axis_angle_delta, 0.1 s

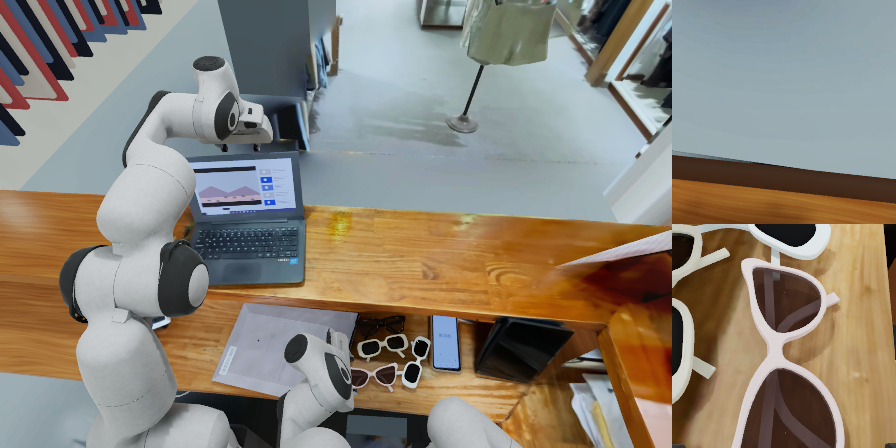R 208 -54 55, 6 -49 -87, -99 -14 1, 78. L 700 303 461, 21 3 -98, 10 -99 0, 78. Camera -68 -27 1091, 62 4 -78, 7 -100 0

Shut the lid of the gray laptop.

right position: 0.6 -1.9 -2.3; rotation: -0.35 -0.89 -0.28 0.7
left position: -5.6 -0.5 0.5; rotation: -0.03 0.99 0.11 0.6
